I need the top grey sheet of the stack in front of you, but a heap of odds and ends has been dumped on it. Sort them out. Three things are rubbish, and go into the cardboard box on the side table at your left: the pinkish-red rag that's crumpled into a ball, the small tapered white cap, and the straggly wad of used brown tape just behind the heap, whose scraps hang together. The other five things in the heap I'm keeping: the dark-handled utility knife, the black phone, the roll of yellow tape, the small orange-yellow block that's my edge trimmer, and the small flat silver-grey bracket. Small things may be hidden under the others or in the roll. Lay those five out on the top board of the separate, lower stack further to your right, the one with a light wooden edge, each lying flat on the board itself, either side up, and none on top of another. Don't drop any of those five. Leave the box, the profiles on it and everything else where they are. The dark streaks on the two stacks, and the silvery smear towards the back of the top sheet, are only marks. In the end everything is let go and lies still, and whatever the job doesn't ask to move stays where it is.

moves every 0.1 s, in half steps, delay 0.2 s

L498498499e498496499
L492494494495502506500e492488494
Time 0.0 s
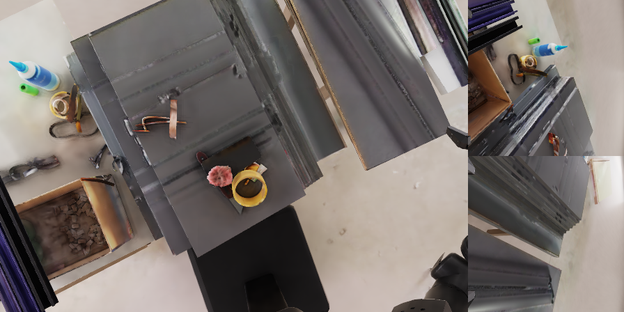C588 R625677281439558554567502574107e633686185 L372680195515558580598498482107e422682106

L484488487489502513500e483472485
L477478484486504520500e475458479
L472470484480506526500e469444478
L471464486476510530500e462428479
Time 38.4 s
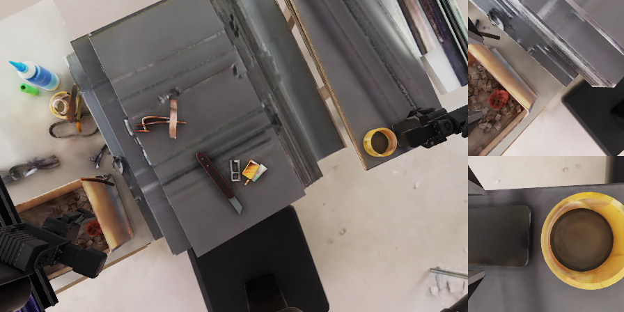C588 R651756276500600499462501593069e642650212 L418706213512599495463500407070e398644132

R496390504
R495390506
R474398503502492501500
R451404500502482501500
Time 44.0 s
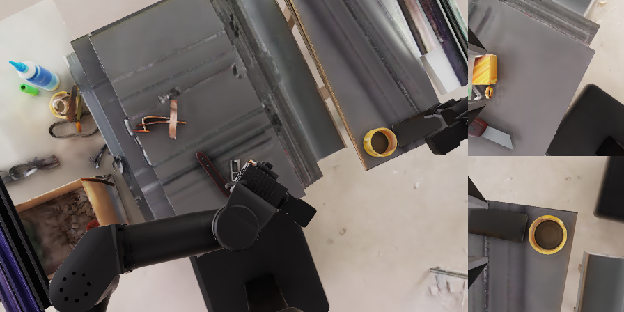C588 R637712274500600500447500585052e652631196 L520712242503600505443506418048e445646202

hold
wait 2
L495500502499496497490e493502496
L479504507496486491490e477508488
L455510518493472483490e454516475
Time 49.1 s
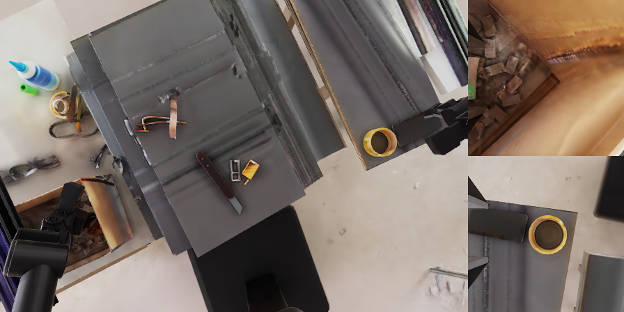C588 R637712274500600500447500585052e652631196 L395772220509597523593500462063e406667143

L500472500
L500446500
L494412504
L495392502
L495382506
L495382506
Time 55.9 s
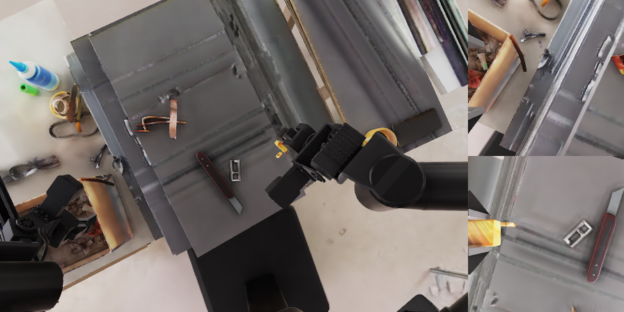C588 R538693264481596518429473565028e627620229 L416706226513598516579500439063e399643143

hold
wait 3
R497502505e499502502
R493508523502502505490e498508504
R487520549505506512490e497518505
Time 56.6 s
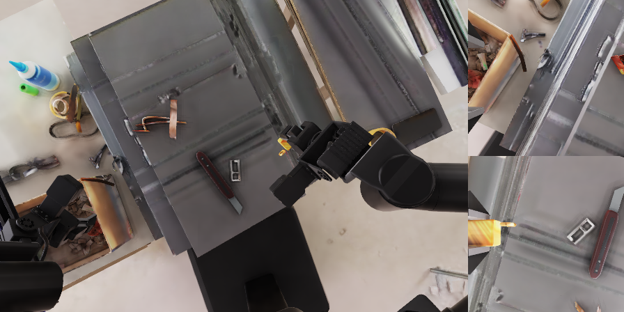C588 R539691265479596520430471566028e629620228 L416706226513598516579500439063e399643143

R486532573509508518490e496528509
R488546590510510521490e496536509
R501558606512516521490e495544511
R514572614513518522490e494550508
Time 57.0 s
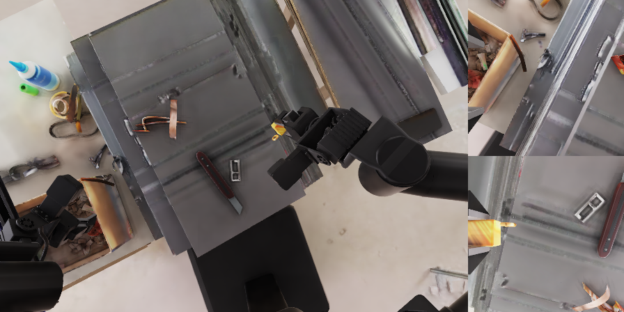C588 R536695276470592525436461566028e628624229 L416706226513598516579500439063e399643143

R530586618515518523490e495556506
R551598617517522520490e496562503
R575610609518524518490e497566496
R594618594519522516490e500568491
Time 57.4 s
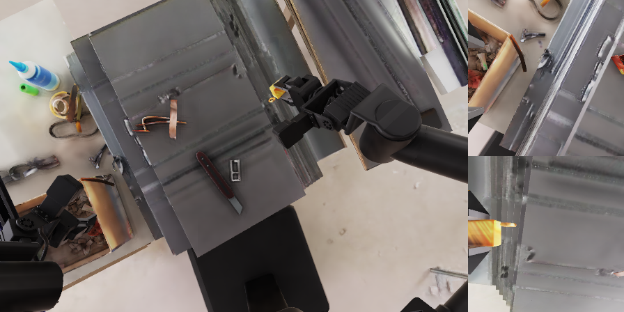C588 R539708301458581541453442567028e628634230 L416706226513598516579500439063e399643143

R620622578520522510490e503566486
R632620557519520507490e504564482
R641614535520520505490e504560478
R648606516520518501490e505556476
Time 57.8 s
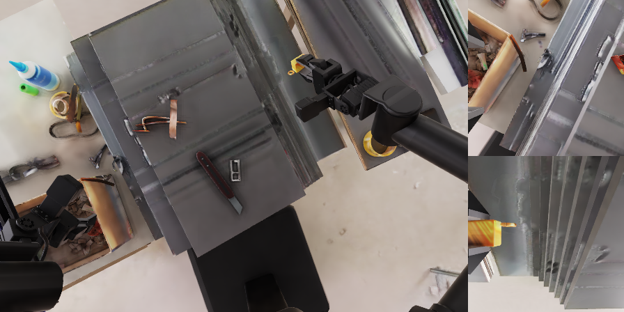C588 R558729320456567560471427562028e628647228 L416706226513598516579500439063e399643143

R644596498516514499490e506552474
R634582487514512498490e506546474
R618566479511510496490e505538476
R598552475509508496490e506530479
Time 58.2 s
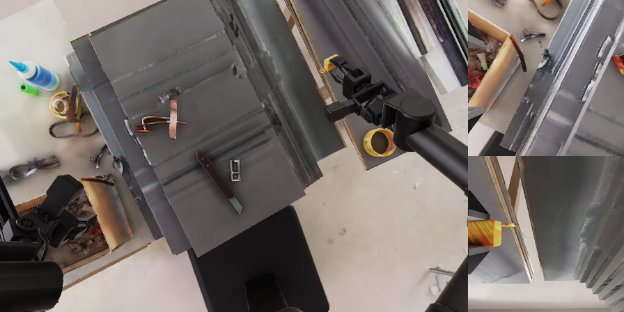C588 R587747324462556574480417552028e629657224 L416706226513598516579500439063e399643143

R573534479508506497490e504522484
R542522483e503512490
R514510494e500506496
hold
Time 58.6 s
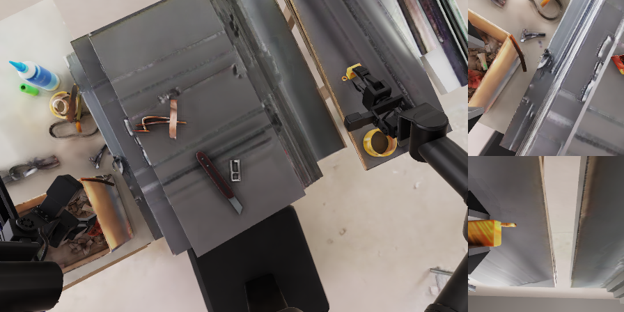C588 R605755320467552579481414548028e630663220 L416706226513598516579500439063e399643143

hold
hold
hold
hold
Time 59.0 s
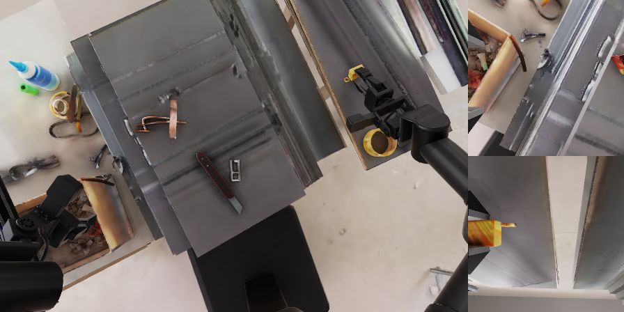C588 R606756320467551579481414548028e630663219 L416706226513598516579500439063e399643143

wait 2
R500504500
R500508500
R500510500
R500510500
R501508498
R501508498
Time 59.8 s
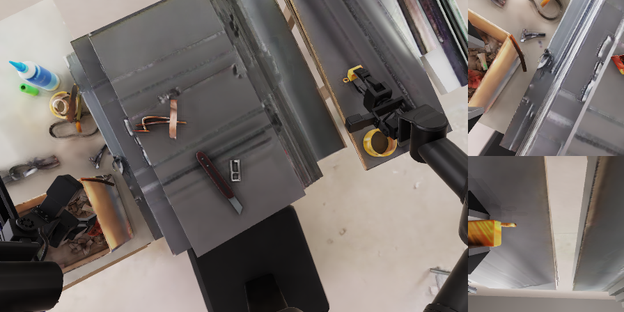C588 R606757320467551579481414548028e629665220 L416706226513598516579500439063e399643143

R500510500
R500510500
R501510498
R503510499
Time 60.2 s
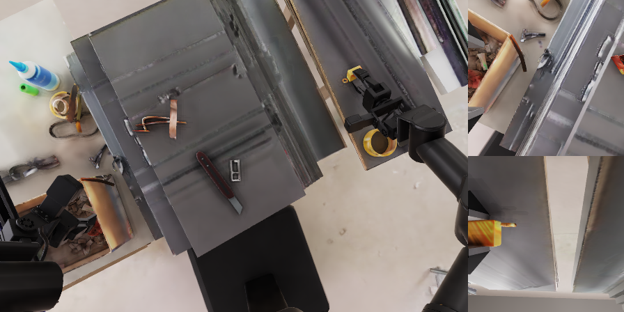C588 R606758320467551579480414548028e628666220 L416706226513598516579500439063e399643143

R501510498
R501512498
R500500500
R500500500500500500490
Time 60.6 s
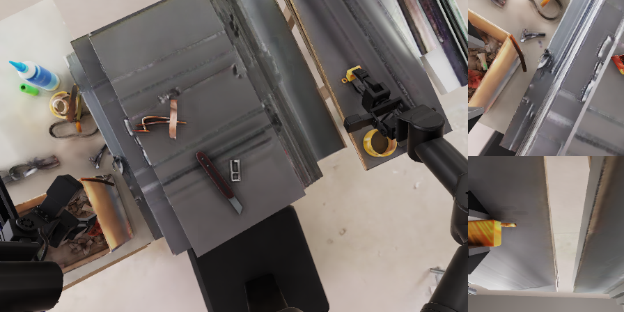C588 R606760320467551580481414547028e626667220 L416706226513598516579500439063e399643143

hold
hold
R500500500500500500514
R500500500500500500505
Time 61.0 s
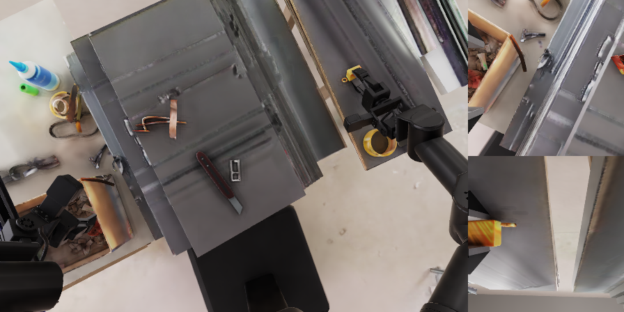C588 R606760321467550580481414547028e626668220 L416706226513598516579500439063e399643143

R504500488
R509498478
R513500479
R513498478
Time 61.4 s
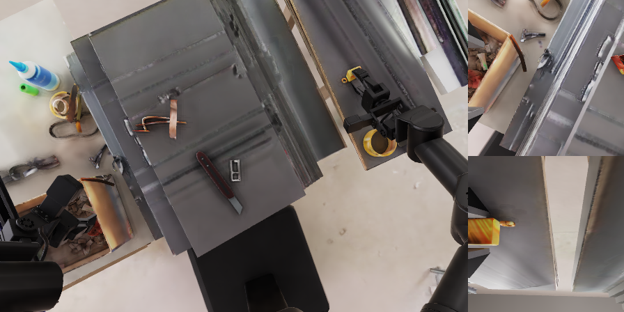C588 R606759319466550580481414547033e627667220 L416706226513598516579500439063e399643143

R511498474
R515498474
R509472487
R504444496
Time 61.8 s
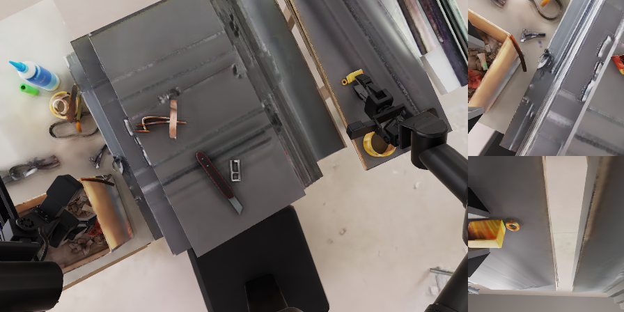C588 R608759315466550580481414547033e632664217 L416706226513598516579500439063e399643143

R490410497498498499516
R478390491495494497516
R450390479489488495510
R433402469486484493500
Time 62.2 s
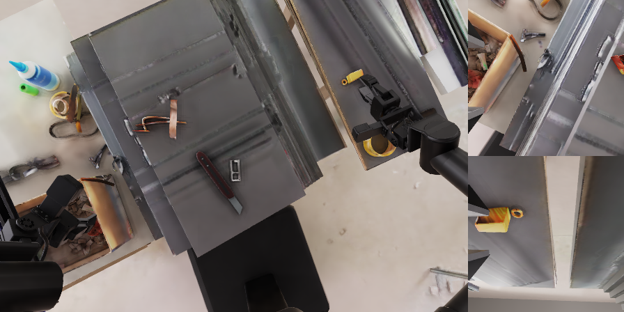C588 R607748312466554577479416550041e639655213 L416706226513598516579500439063e399643143

R420408464483480494500
R424410464482480491500
R425408467485482490500
R423408466485482490500
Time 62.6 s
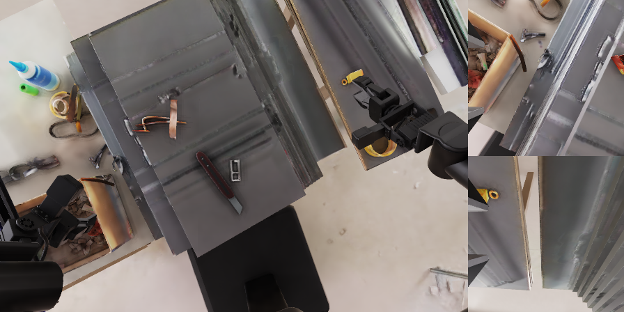C588 R594731304462566564467425558047e647643207 L416706226513598516579500439063e399643143

R453440483494488495500
R483470503
R504496502
hold
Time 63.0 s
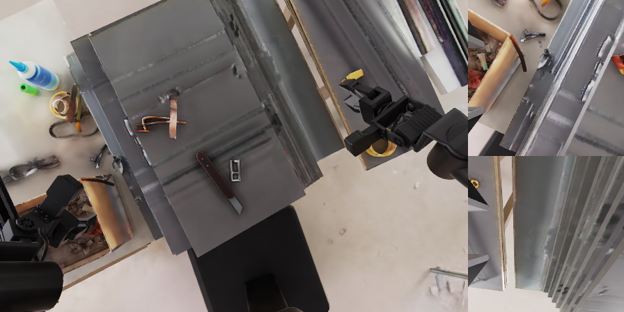C588 R582718298460574554457432560047e648638205 L416706226513598516579500439063e399643143

hold
R491498500e498502504
R458502495496492503500e490508515
R411508485495482506500e479518534
R370510478494472508500e465524552
R338508461493464505500e452524565
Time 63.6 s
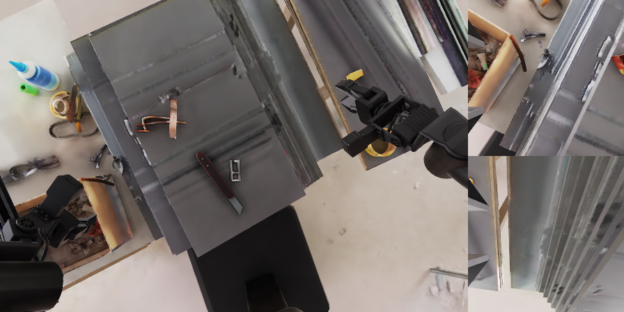C588 R577718297457574552455433559047e647639207 L416706226513598516579500439063e399643143

R315498450494456504500e436520578
R298492430495448502500e421514586
R298486417497442496500e406502589
R309484400500438491500e393488589
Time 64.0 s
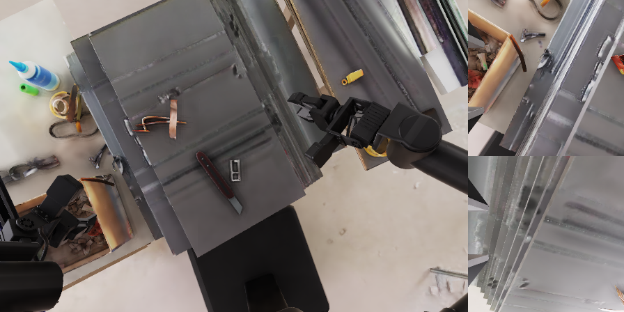C588 R544720288443575534443434549047e636643220 L416706226513598516579500439063e399643143

R329482390505436485500e383472582
R356486385509436478500e375456572
R386492389514436471500e368440559
R418498401521438468500e367430543
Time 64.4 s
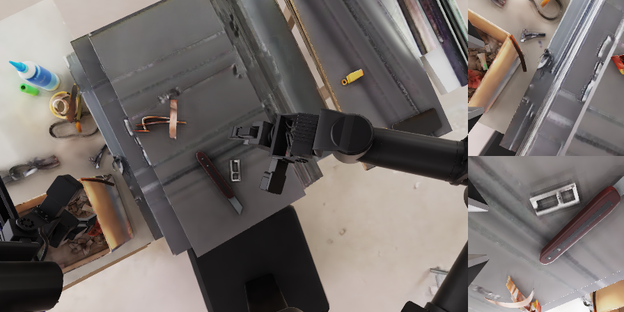C588 R510718269439579510424439523047e618642236 L416706226513598516579500439063e399643143

R448504416524444465500e371424525
R475510438528450462500e379422509
R494512459528454462500e388424495
R508510479529460465500e400430486
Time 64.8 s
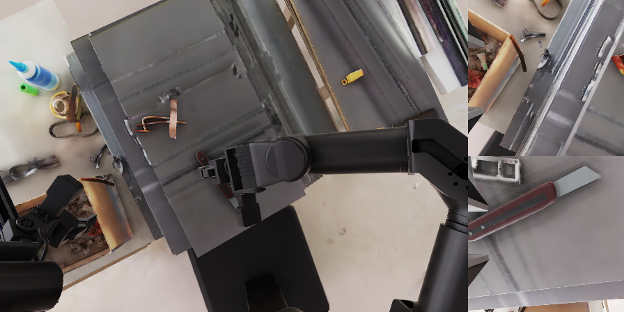C588 R492718246461592498411461475047e589627245 L416706226513598516579500439063e399643143

R515506496529468470500e416438480
R518502504524476474500e433450478
R516500508519484480500e451464482
R510498507511490487500e470480487
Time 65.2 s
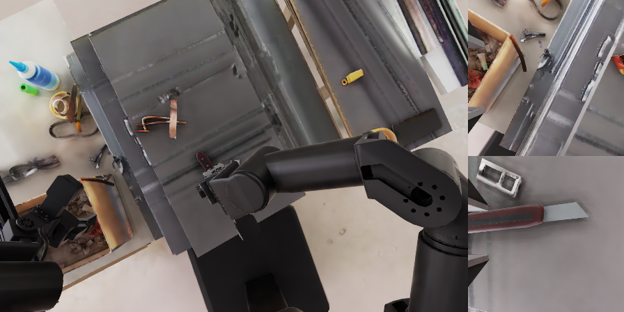C588 R493720241481598507415487449047e572615243 L416706226513598516579500439063e399643143

R504500504505496494500e487492494
hold
hold
hold
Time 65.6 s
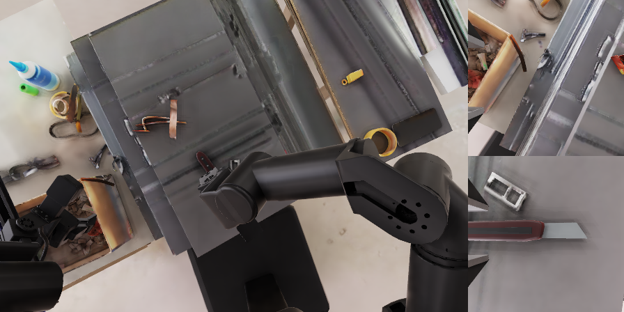C588 R496720242490598514419500442047e565610241 L416706226513598516579500439063e399643143

hold
R499512502
R498522504
R498530504e509544513
R498532504e514552516
R498534499
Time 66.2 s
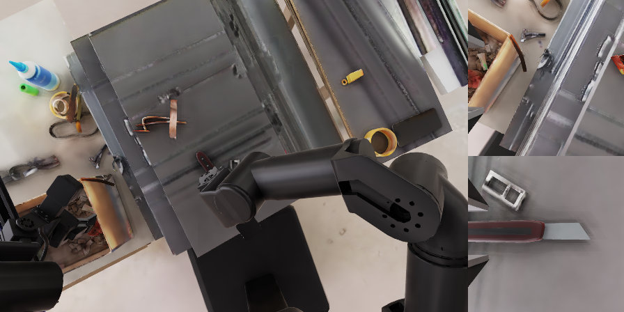C588 R496722243490598515419500442047e564611241 L416706226513598516579500439063e399643143

R498524499
R498512499497500501463
R498504499500500500463e509516504
R500502500500500500474e509514504
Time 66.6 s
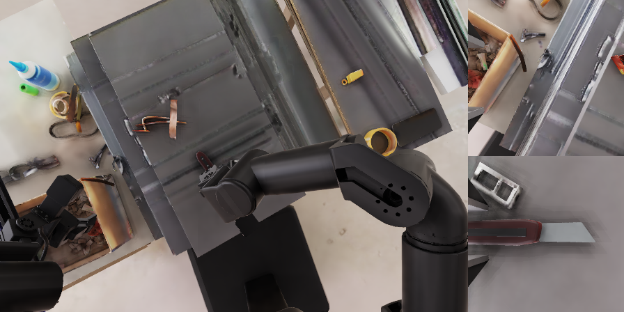C588 R495728244490598514418500442042e565619243 L416706226513598516579500439063e399643143

R499502497497500501486
R499500497497500501486
R499500497499500502486
R501482498
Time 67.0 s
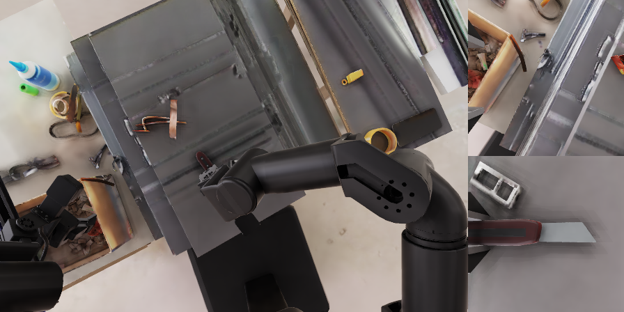C588 R495728244490598515419500442026e566621243 L416706226513598516579500439063e399643143

R501464498
R504440504500502500490
R509428509500506500490e539476502
R522428518501512503490e557478502
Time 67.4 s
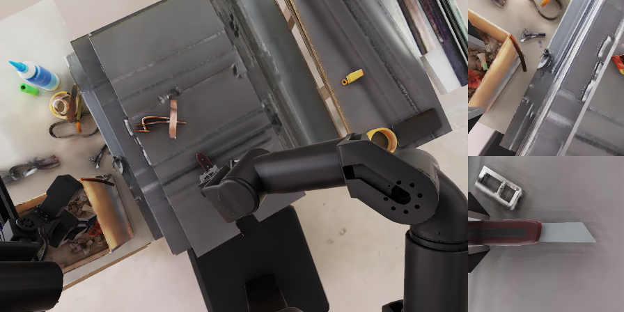C588 R496724243490599514418500442026e568619243 L416706226513598516579500439063e399643143

R534438521500516504490
R523462516501510503490
R505484507
R498496499
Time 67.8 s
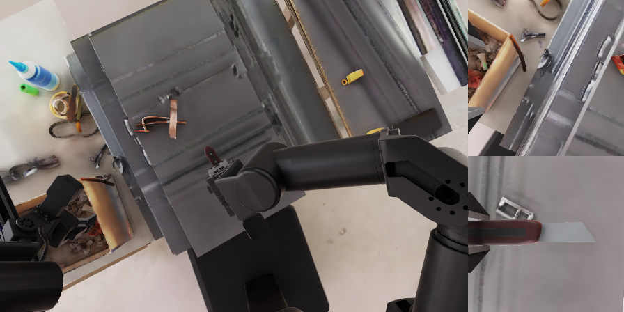C588 R501713246491599514414500448025e577614243 L416706226513598516579500439063e399643143

hold
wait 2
R500498513499506502490e508504502
R507498553498522508490e529518505
R524502608495546515490e558538509
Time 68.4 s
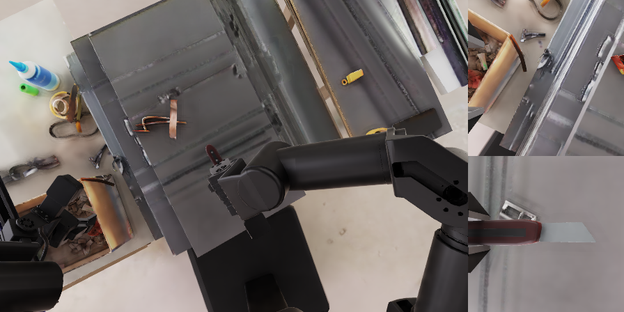C588 R501711247491598515414499450025e580614243 L416706226513598516579500439063e399643143

R560512657493570519490e584558506
R614528691493588519490e604570498
R682548703490600515490e617576485
R756566695491608509490e624576471
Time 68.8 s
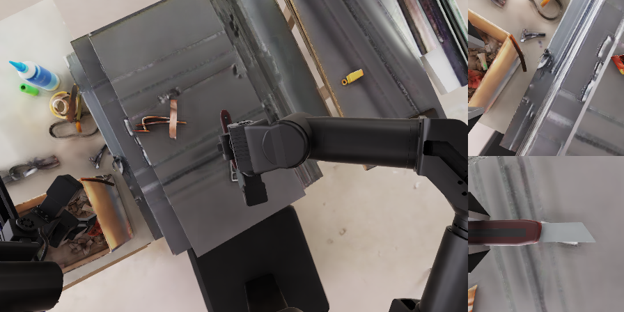C588 R509711271485598516402488485025e591621244 L416706226513598516579500439063e399643143

R673548609495564502490e574546477
R704554580494564499490e572540469
R779558577496584498490e589544453
R738548556498566495490e572532460
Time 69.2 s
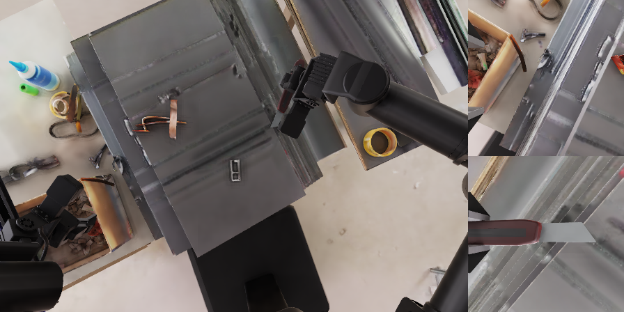C588 R549721303491598519412483544025e612633239 L416706226513598516579500439063e399643143

R719542513495556493490e558524460
R740534499497562492490e558522455
R701528496498548490490e547514463
R635520480498530495490e531508473
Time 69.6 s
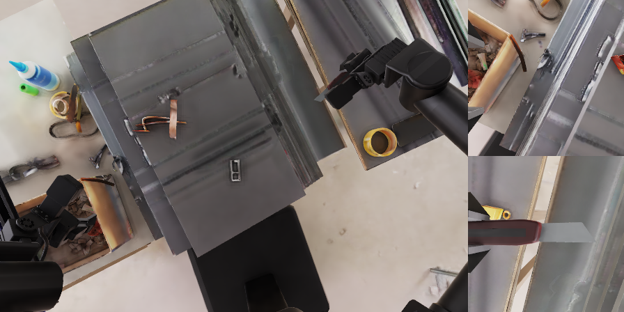C588 R597729313503598519442486580026e624639232 L416706226513598516579500439063e399643143

R590510485499522497490e521506481
R576508487498518495490e516504486
R515502496
R495500502
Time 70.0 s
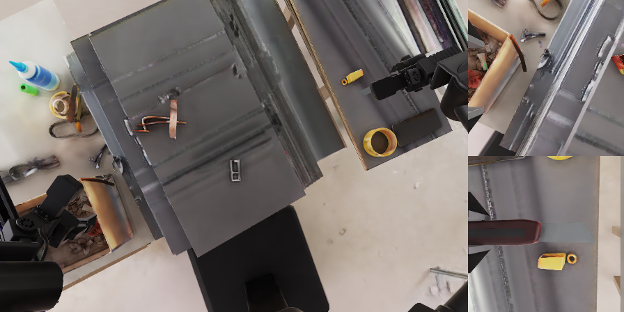C588 R626733310512598516462489592026e632641226 L416706226513598516579500439063e399643143

hold
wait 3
R500512500e496506504
R501544503e479520514
R503580504e461538525
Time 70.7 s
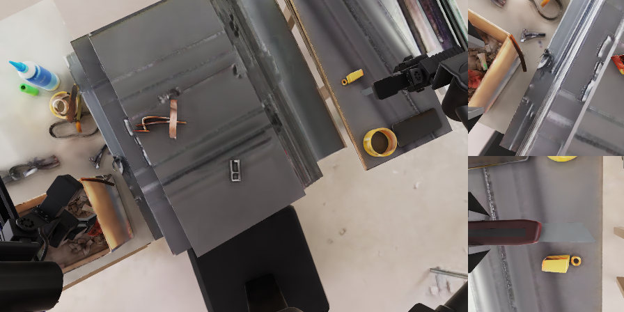C588 R627733310512598516462490592026e631642226 L416706226513598516579500439063e399643143

R504604497e447554529
R504608491e443562525
R503594486e449558517
R502564487e467540508
